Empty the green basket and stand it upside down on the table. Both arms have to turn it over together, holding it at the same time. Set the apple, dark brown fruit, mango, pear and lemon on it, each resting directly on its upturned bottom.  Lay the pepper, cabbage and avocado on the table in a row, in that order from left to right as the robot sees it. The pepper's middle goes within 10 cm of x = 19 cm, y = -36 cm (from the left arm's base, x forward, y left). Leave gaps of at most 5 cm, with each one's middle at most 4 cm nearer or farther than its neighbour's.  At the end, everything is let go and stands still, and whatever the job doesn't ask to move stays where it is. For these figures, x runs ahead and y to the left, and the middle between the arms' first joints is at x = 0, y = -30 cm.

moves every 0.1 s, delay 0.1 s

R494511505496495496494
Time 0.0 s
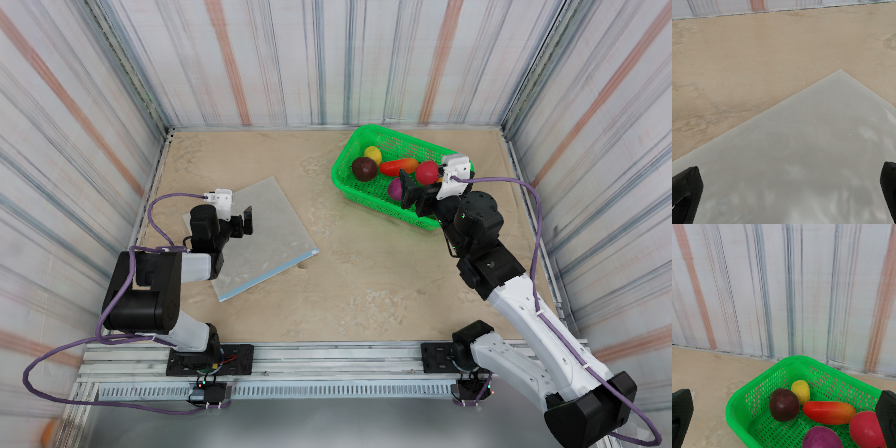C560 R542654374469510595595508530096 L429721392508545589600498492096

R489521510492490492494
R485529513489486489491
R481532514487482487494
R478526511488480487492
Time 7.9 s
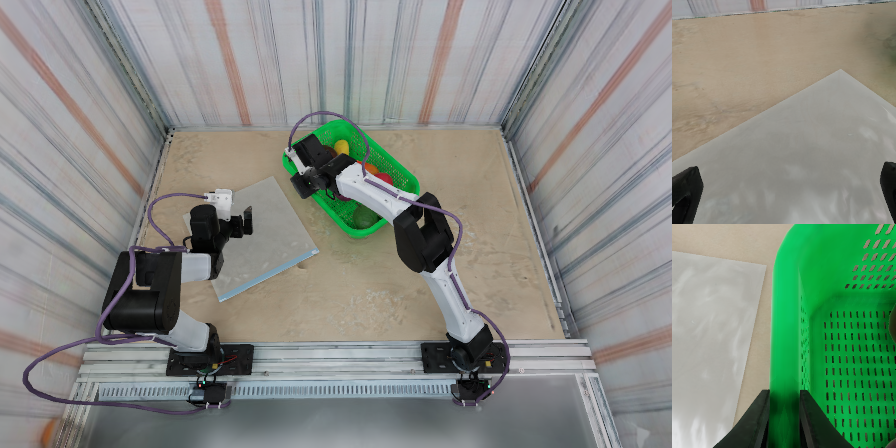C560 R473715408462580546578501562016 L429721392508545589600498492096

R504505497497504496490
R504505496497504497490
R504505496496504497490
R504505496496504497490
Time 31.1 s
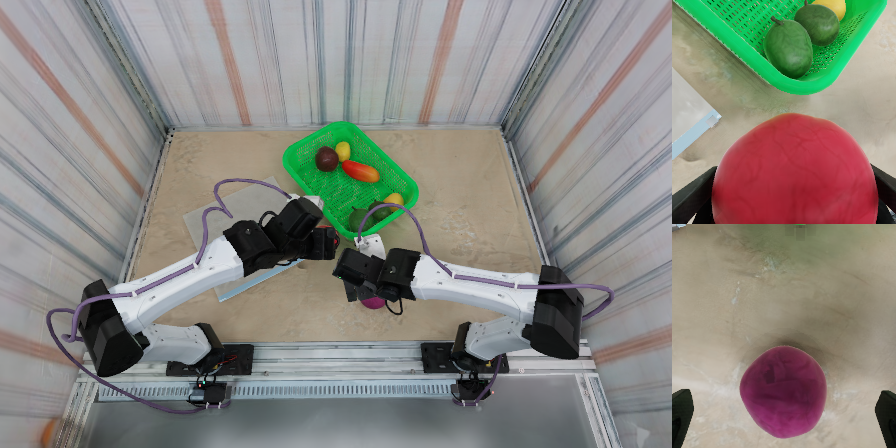C560 R519709337494591542597494525096 L492693347543578546590463479072

R505474526506490499500 L465504472500493502500
R505483532505489498500 L464506470499492503500
R505485542506489499500 L460510461499493503500
R497485532505489502500 L464507473499493502500
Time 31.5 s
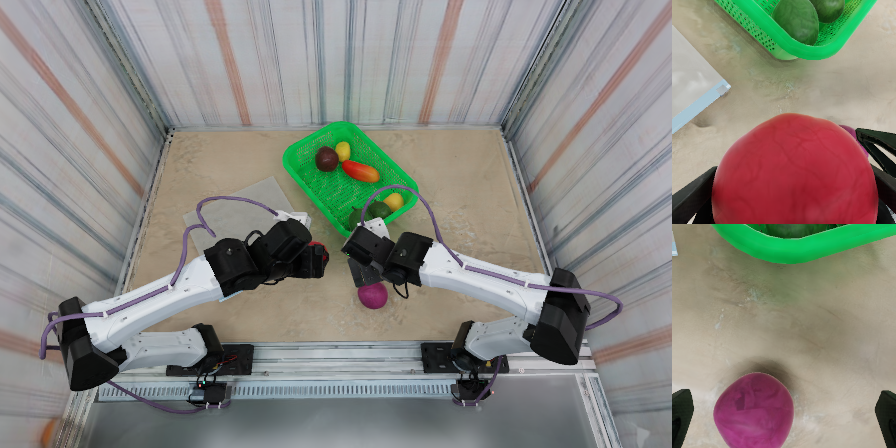C560 R524706346496590544595489530096 L486692336543578546590462479072

R490486533505487503500 L463510475499491503500
R488487537505487504500 L462515474499491504500
R489487547506487504500 L459520465499492504500
R488486551507486504500 L460530473500491504500
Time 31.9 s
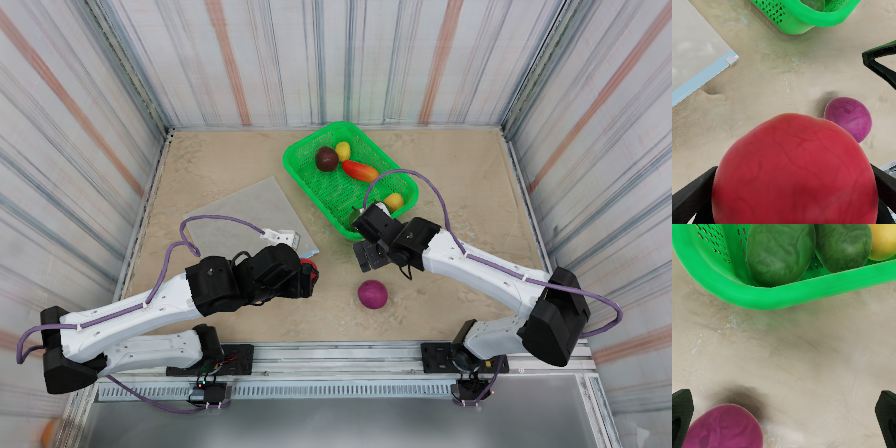C560 R526706356495589545592487537096 L480694326543578545590462480072

R485484551508484504500 L464539484500490503500
R483483551508484505500 L468547492501489504500
R481483551509484505500 L476548498501490503500
R479483551509484505500 L486544503503491499500
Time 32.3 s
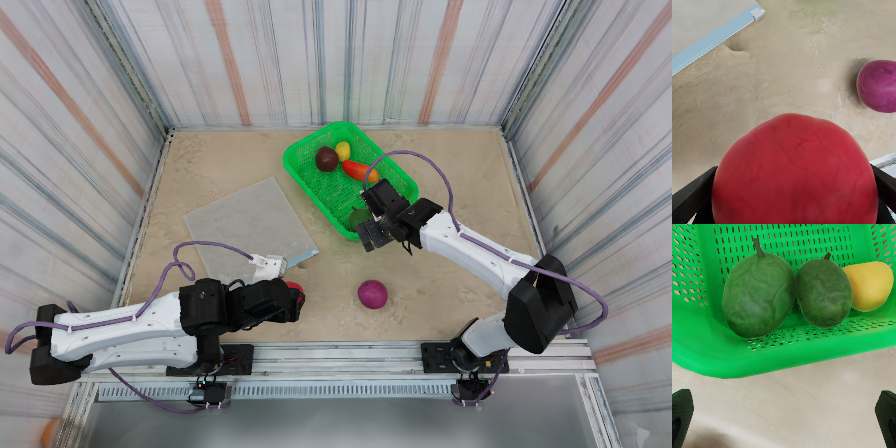C560 R526706370491588547588485545096 L472708319537582544593467483072

R478483551510484505500 L492542507503491497500
R481483539508487505500 L496526507504493495500
R479482539509487505500 L499510507504495494500
R477482542509486504500 L500499508504495494500
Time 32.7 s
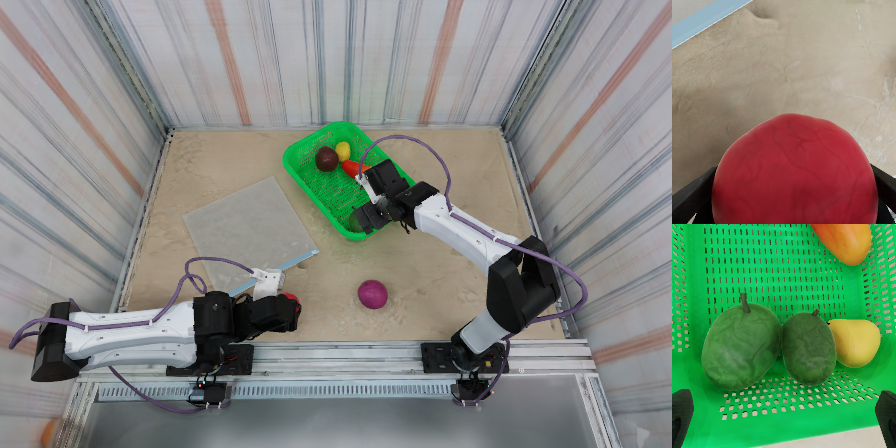C560 R524706381486586549583483553096 L471718319535582545594468486072

R474482549510485504500 L497499507504495496500
R473483551510485504500 L493501506504495498500
R471483550510484504500 L492502506503495499500
R469482549510484505500 L492502504503497499500
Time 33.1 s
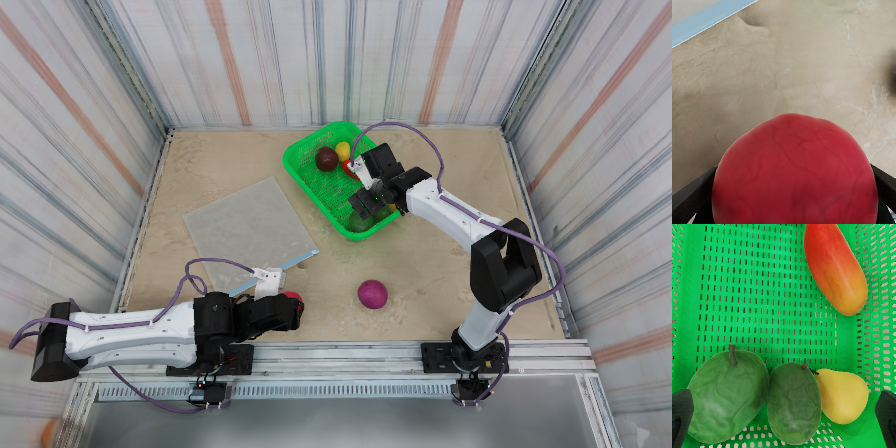C560 R519706395482584551576480562096 L472718320536580547593465487072

R467482548510484505500 L495501503
R466482547510484504500 L497501502
R466483545510484504500
R466483544510484504500
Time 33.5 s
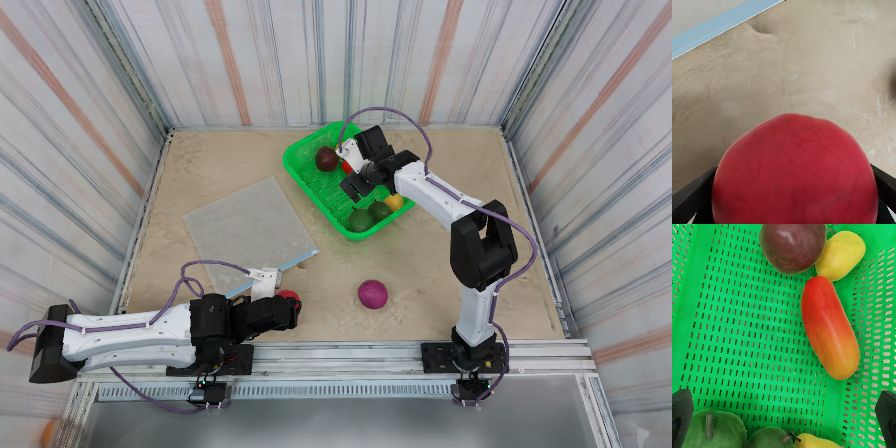C560 R512705406476582552569477569096 L471718321536579549593465488072

R468485543510484503500
R470485541509485503500
R477487529507488503500
R481490523505489502500
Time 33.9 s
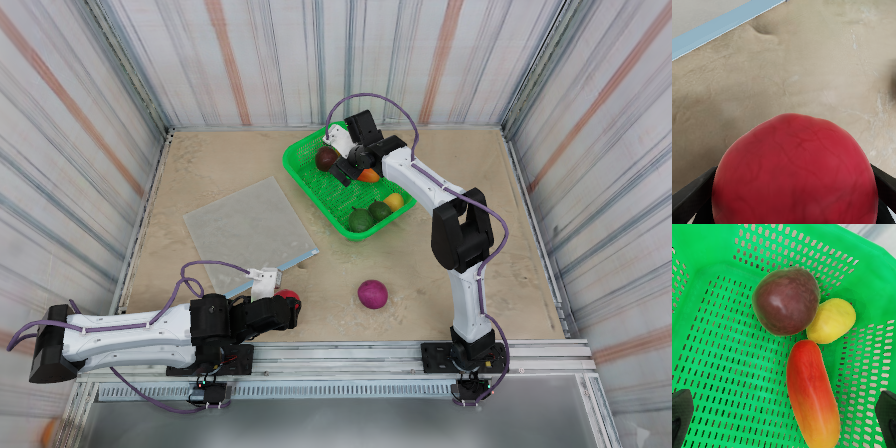C560 R502704421468577555559471575096 L471718321536579550593465488072

R484491518504490502500
R484491520504491502500
R487494516502492502500
R489495513502493502500
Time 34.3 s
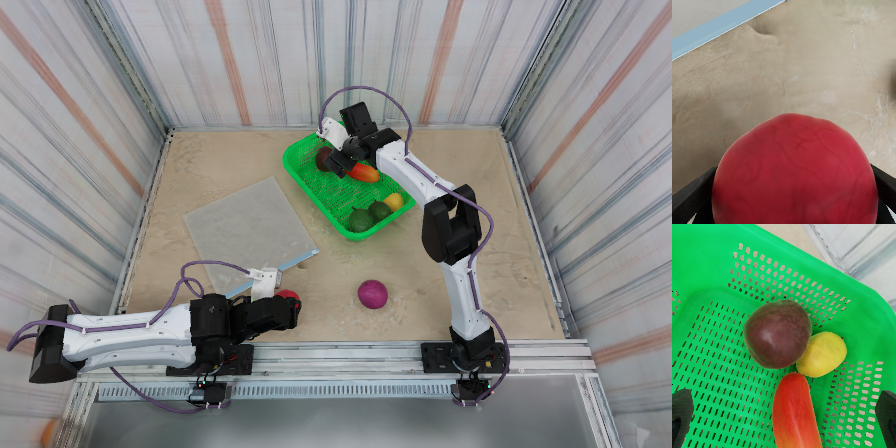C560 R499703425465575556555468577096 L471718321536579550593465488072

R491495511501493502500
R492495510501494502500
R492494510501494502500
R492495509501494502500
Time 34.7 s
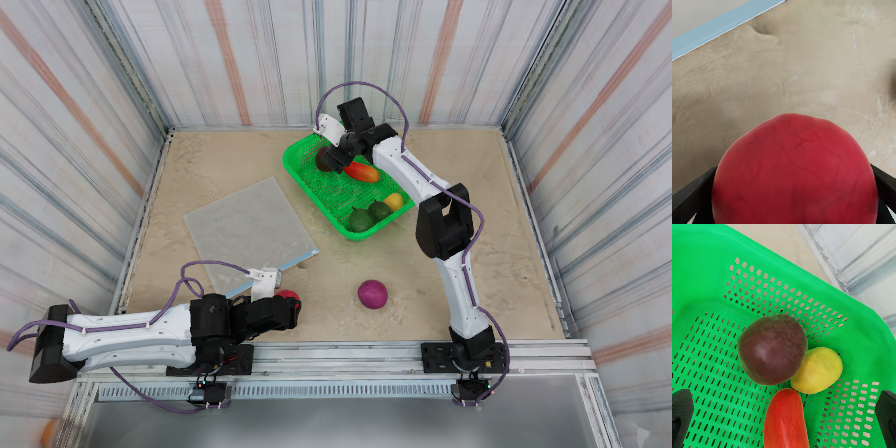C560 R496702429463575555552467579096 L471718321536579550593465488072

R492496508501494502500
R494497506501495502500
R496497504501496502500
R497496503501497502500
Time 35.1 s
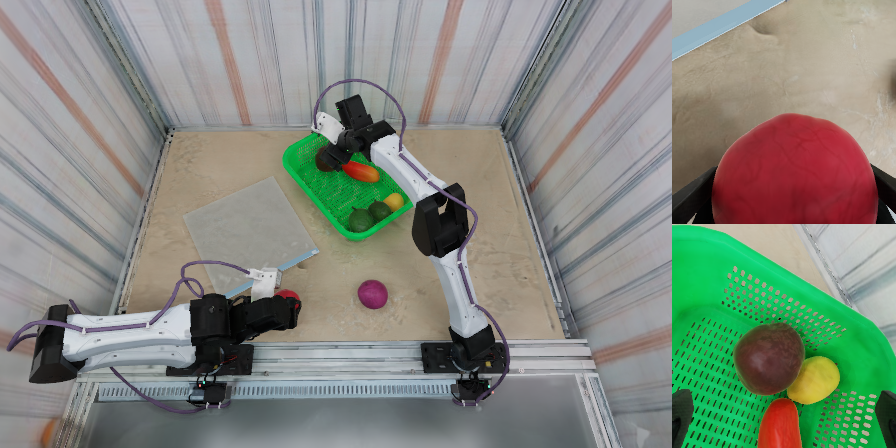C560 R495703430462575555550467580096 L471718321536579550593465488072

R497495504501497503500
R497495503501497503500
R497495503501497503500
R497495504501498502500
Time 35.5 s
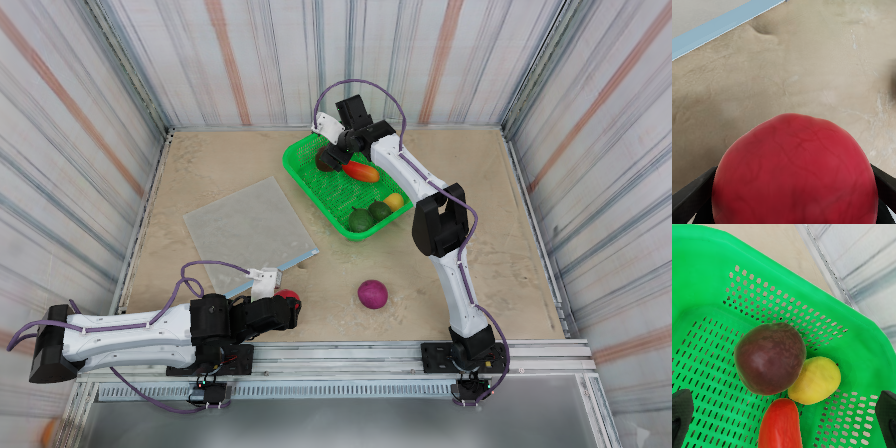C560 R495703430461575554549467581096 L471718321536579550593465488072

R497495503
R498497501
hold
hold
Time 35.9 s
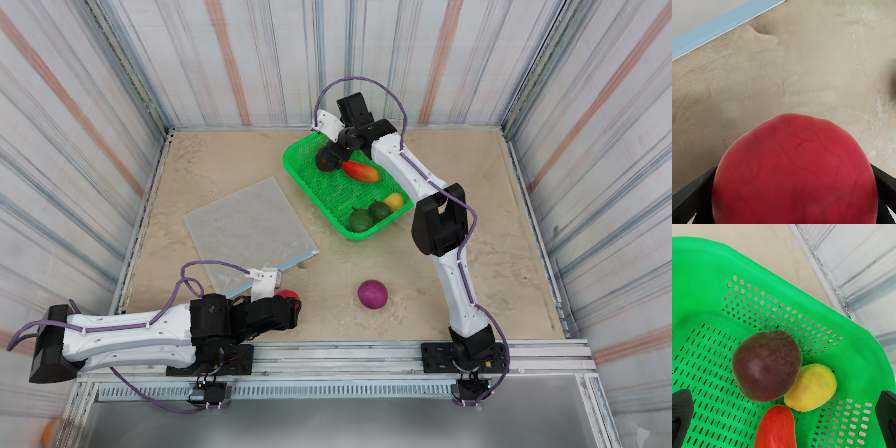C560 R494701431459573554548467581096 L471718321536579550593465488072

hold
hold
R499516503 L500507500
R497530506 L500514500
R496538508 L500517500
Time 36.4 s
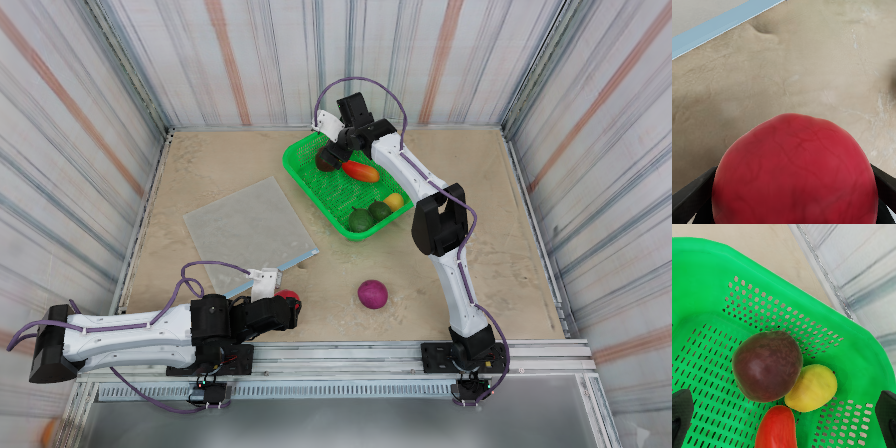C560 R494703431459574554548467581096 L470720321536579550593465488072

R494547511 L503517500
R492548514500501501500 L505517500
R492538515 L505515500
R491535518503501502500 L505511500
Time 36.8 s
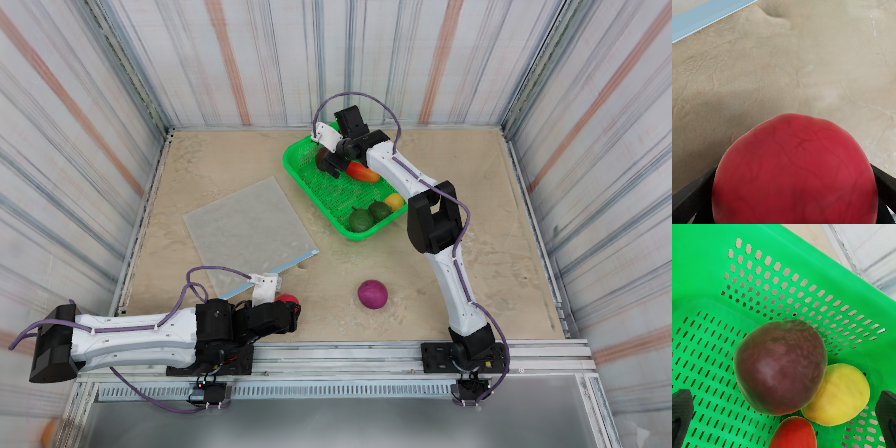C560 R493716433461576552547469582096 L469726321535579549593466488072

R489533521503500503500 L506505501
R489523520504500503500 L505502501
R490513518505501503500 L503503501
R492503515505501503500 L502505500
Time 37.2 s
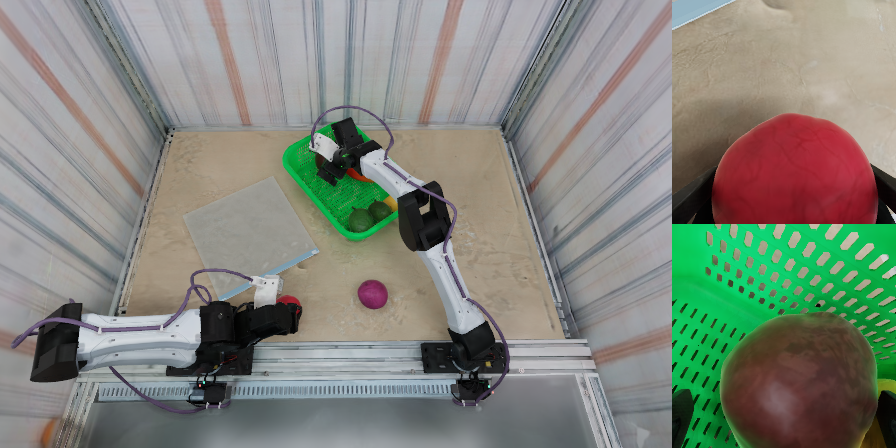C560 R491730437461577550547470583096 L470728321537579550593464488072

R494497513505501503500 L502505500
R495498511504501502500 L502504499
R497498508503501502500 L502503500
R497496508503501502500 L502503500
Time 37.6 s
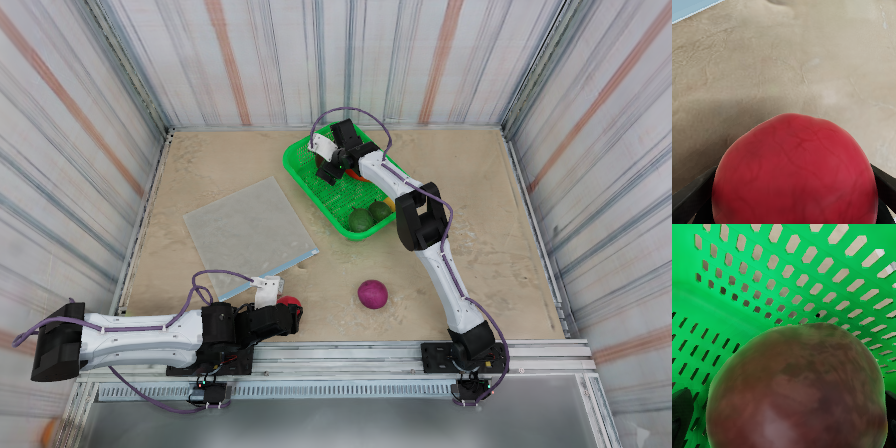C560 R490731439460576551547469583096 L471729321537579550593464488072

R498496507503501502495 L501502500499500500522
R498496507503501502495 L501501500499500500522
R498497506503501502492 L501501499499500500514
R498497506502501502492
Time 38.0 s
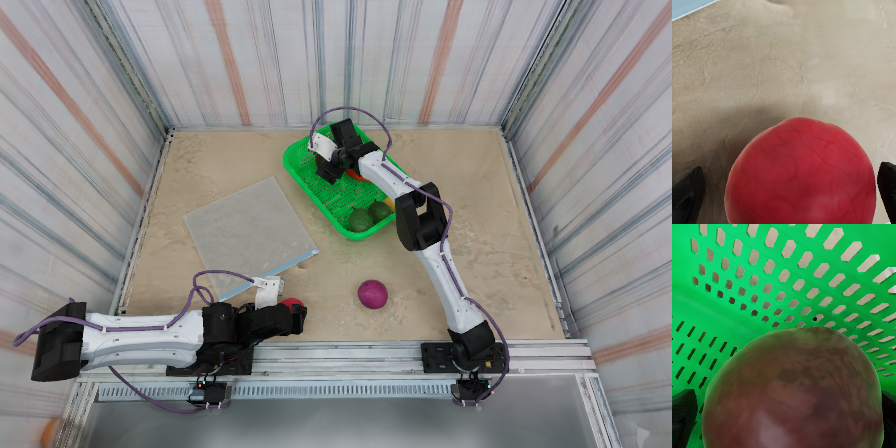C560 R490731439459575552547468582089 L471730321537578550592464488093

R499497504502501501492
R500498503501501501492
R500499501500501500492
R500500500500501500492
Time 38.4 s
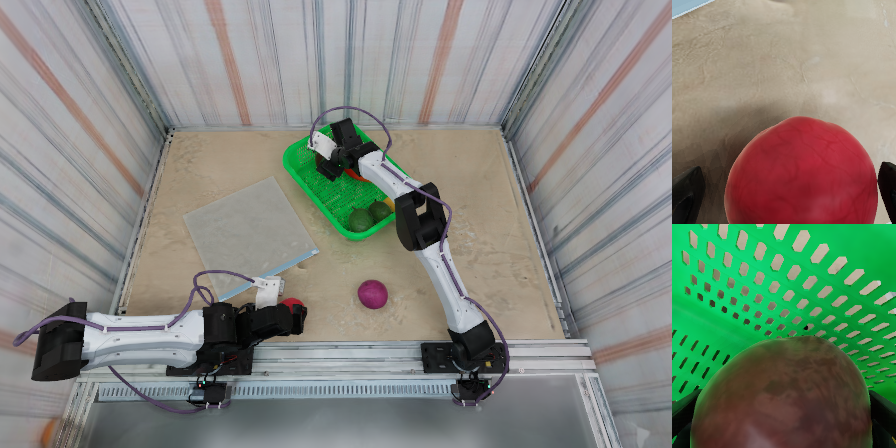C560 R489730440459574553548468582078 L471730321537579549593464488093

R500500500500501500492
R501500500500501500492
R501500500500501500492
R501500500500500500495
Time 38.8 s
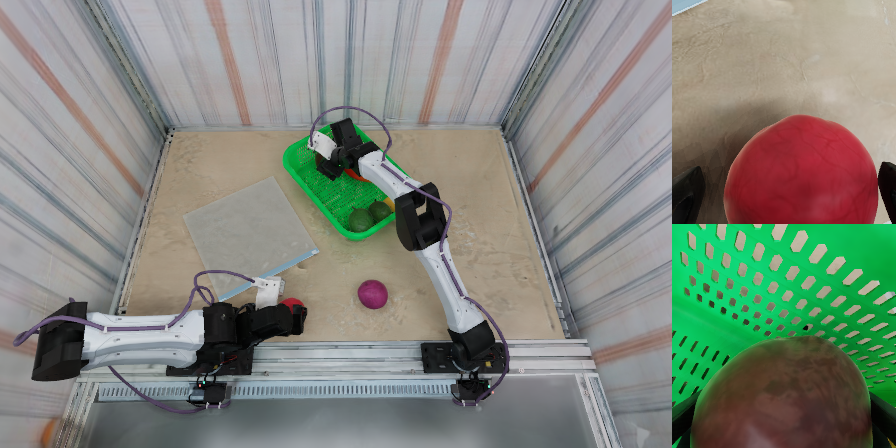C560 R489730440459574553548468581075 L471730321537579549593464488093

R501500500500500500495
R506480490500500500506 L493478499
R510461481 L486456497
R513439476501500500500 L486438499498503501500
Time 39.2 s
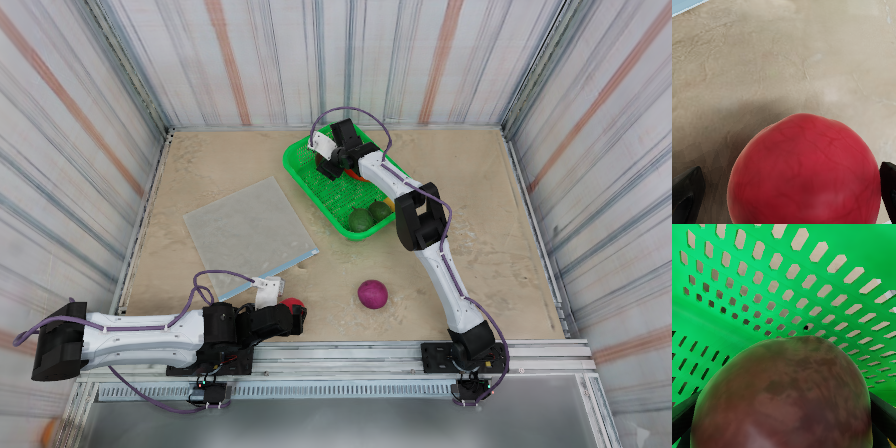C560 R490730439459574553548468581075 L470727321537579549593464488093

R513419476 L487431501496506504500
R508426485503500501500 L484460500495506509500
R508431486503500501500 L493486506494509512500
R508439487502500501500 L503502513493511513500
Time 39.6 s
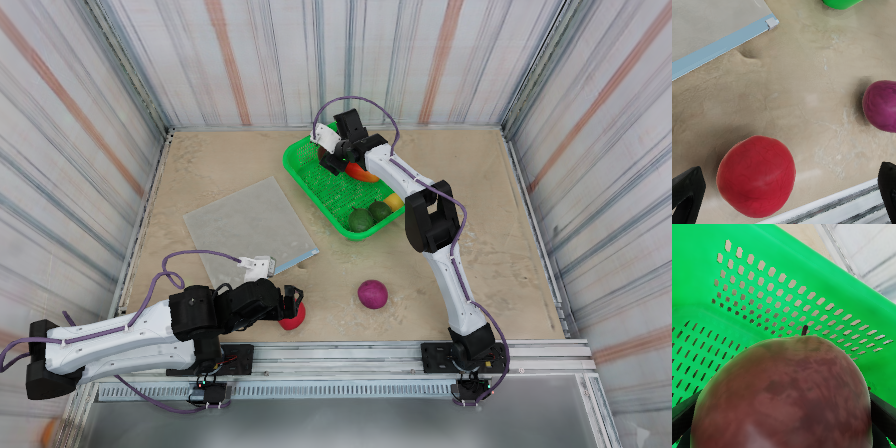C560 R492714435458572555549467581075 L470707323541578547591459488093

R508438485 L515499524493512510500
R507443488 L519491516496513504500
R515437491504500501500 L528485519498514499500
R523438491505501501500 L531483523499513497500
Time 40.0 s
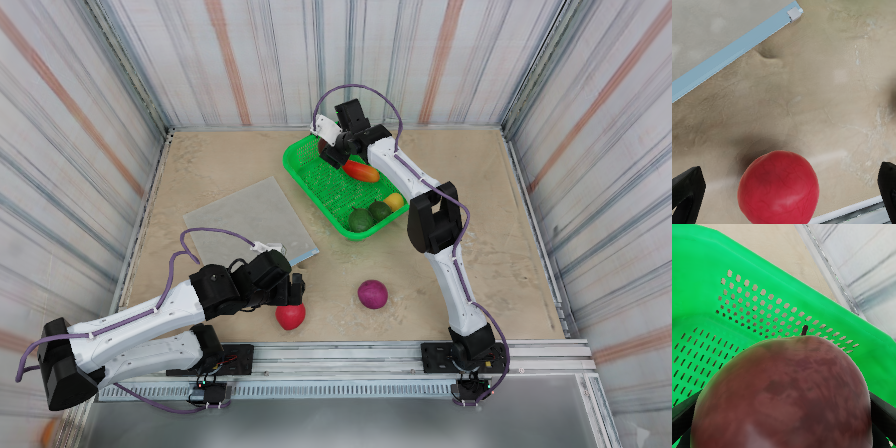C560 R493706434458573555549467581075 L472711329533587537595470486093

R530436493505501501500 L535482534499511497500
R525444493505500501500 L529485525500510497500
R529456496504499500500 L529486524500511497500
R533466498504498500500 L530483527499511497500
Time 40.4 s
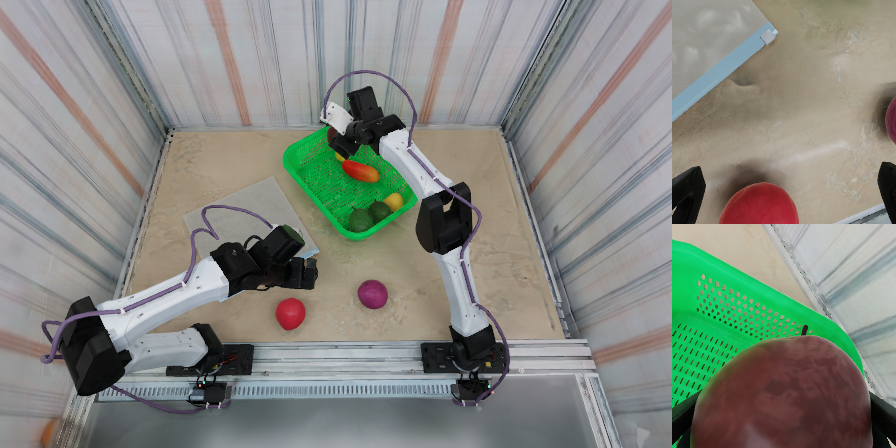C560 R501697436460570559553465578075 L479710338533589532594471482093

R539471499504497499500 L534483536498510498500
R531473496504497500500 L526486526499509498500
R530472498506496500500 L525487524499509498500
R528471499507495501500 L525487525498509499500
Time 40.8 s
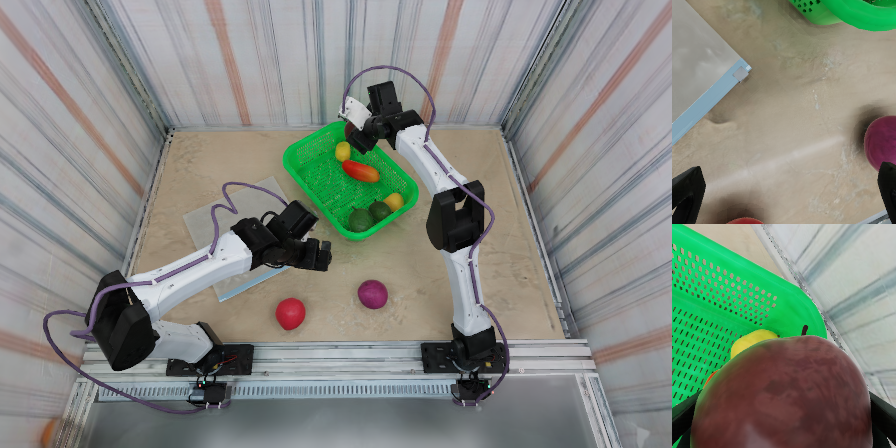C560 R513697439463572559554465576075 L486708347534590528593471479093

R532470503508495501500 L530488533497509500500
R523469501508495501500 L520492521497508501500
R526468503508496501500 L517494518496509502496
R527468502508496501500 L517494519494509503500
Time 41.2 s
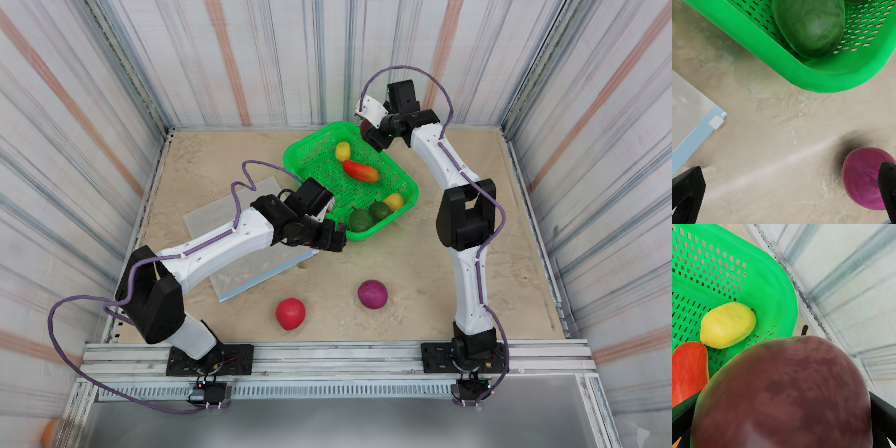C560 R525698442465571561555463575075 L496706357536590524592470473093

R531469503509495501500 L523493528493509503500
R523469500508496501500 L515496518494507503500
R526469502508496501500 L513498515493508503500
R525469502508495501500 L514497515492509504500
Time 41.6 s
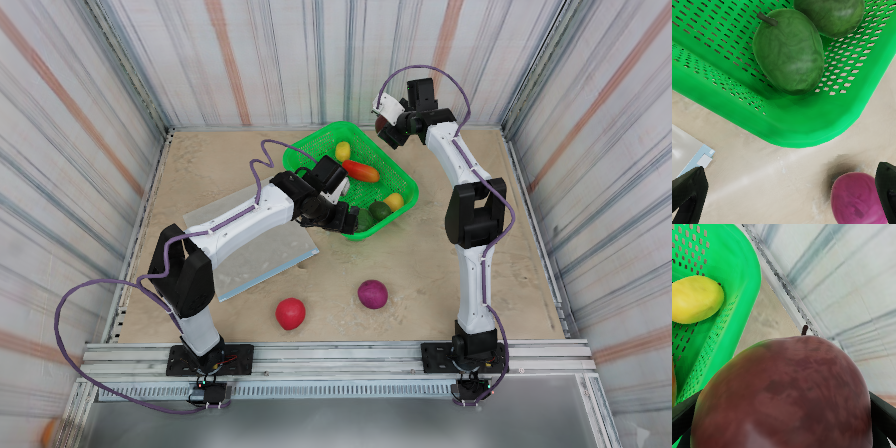C560 R536698446466570563556461573075 L503704366536591520591471470091

R530469504509495501500 L521495525492509503500
R522470502508495500500 L513499515493507503500
R525472504508496500500 L510502512492508505500
R524473505508495500500 L512500513491509505500
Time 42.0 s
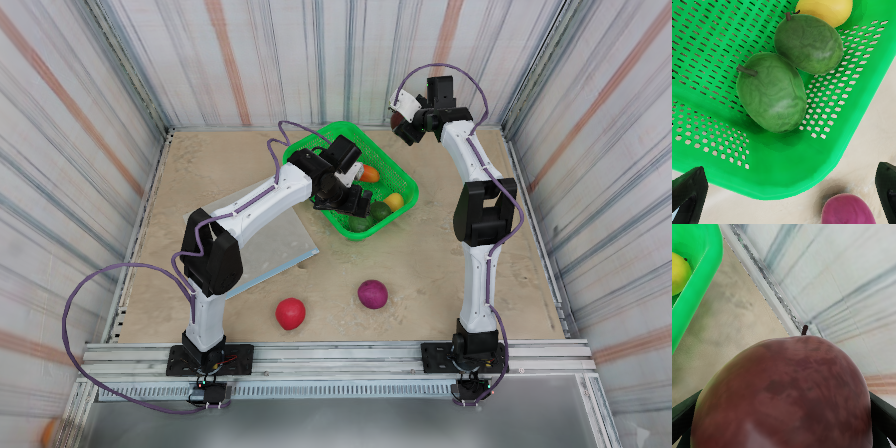C560 R547697448467568565557459572075 L510703375536592515589471466091

R529474508509495500500 L520498523491509504500
R521475506508495500500 L509503512491507505500
R524482508507496500500 L496508495490505506500
R524487509506495500500 L487508483490504506500
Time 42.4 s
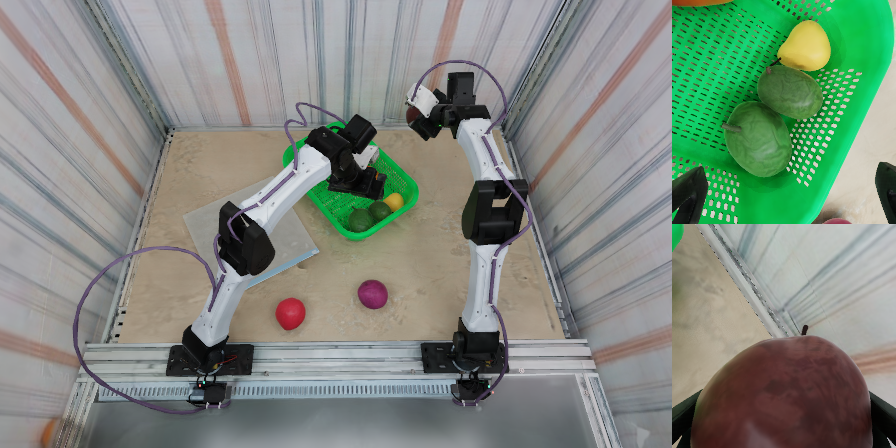C560 R557693451467565569557456569075 L519701386537592513587470462091

R528491512505495500500 L489504485492503504500
R533503512503496500500 L494502490495503502500
R534515509499496499500 L495501492496503501500
R529522505497496500500 L496501495497502501500
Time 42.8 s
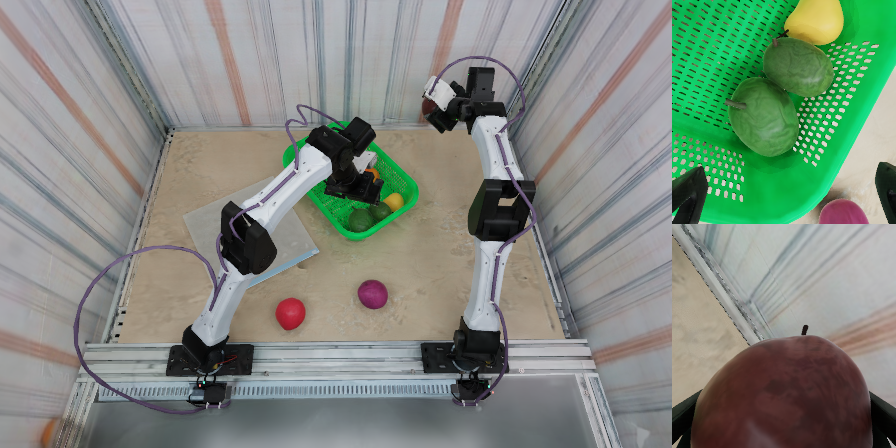C560 R571692457469560573558451565075 L516702382533594507588472462091

R514531501494495500500 L498500497
R502539496491494501500
R494541494490494502500 L500503499
R492531494492494502500 L500505500
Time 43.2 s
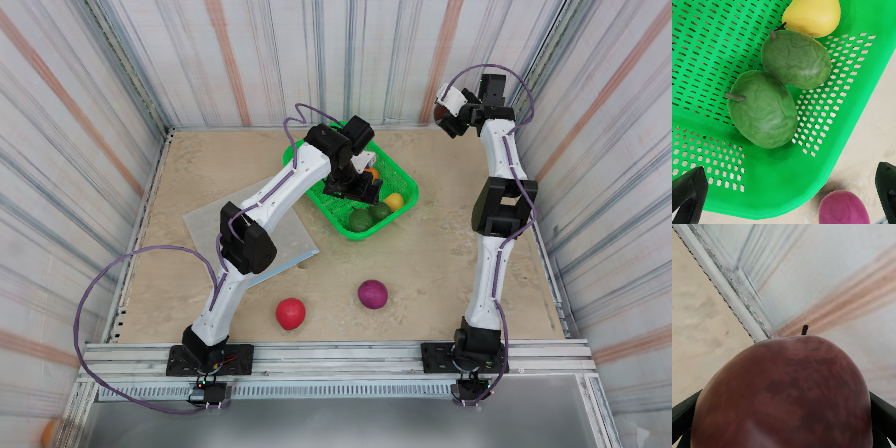C560 R577703459469564570558454567075 L515701381534594506587471461091

R492526493492495502500 L500505500
R492520493493495502500 L500505500
R492518493494496502500 L500503500
R492518492494496502500
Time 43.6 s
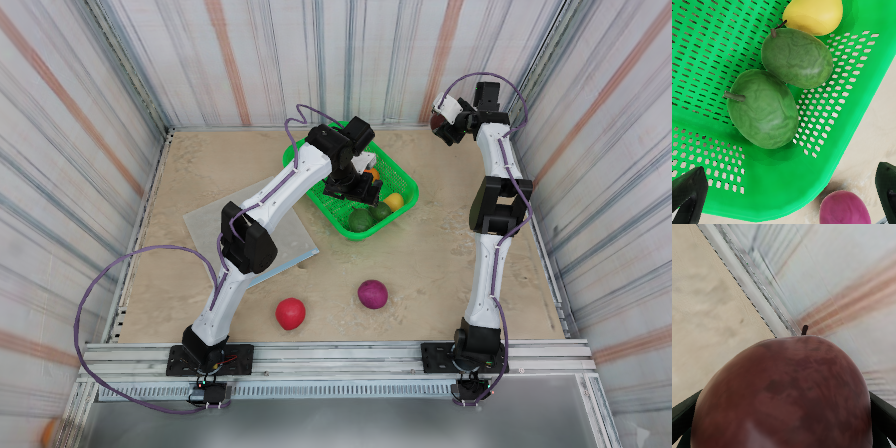C560 R577710459468568567558458570075 L515702381533594505588471461091

R492518492494496502500
R492519492494496502500
R492520492494496502500
R492518492494496502500
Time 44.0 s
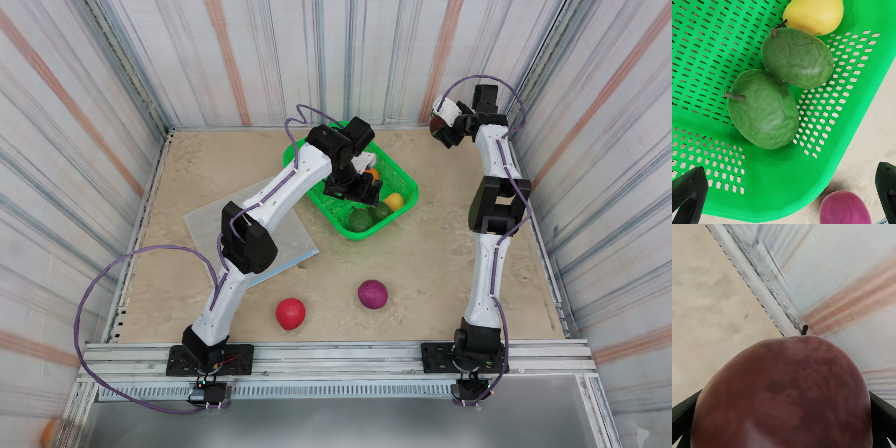C560 R577713459468569566558459571075 L515702381533594505588471461091

R492517492494496502500
R492516492494496502500
R492512492495496502500
R492507492496496502500
